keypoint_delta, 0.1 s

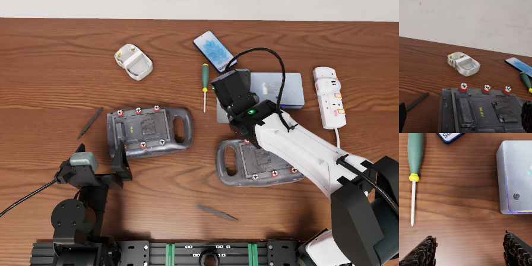R 106 685 326, 4 81 59, 100 -6 1, 50. L -215 614 175, 1 14 99, 99 -14 1, 90. Camera 792, 1 94 33, 100 -1 0

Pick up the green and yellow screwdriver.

R465493539498508485485515483
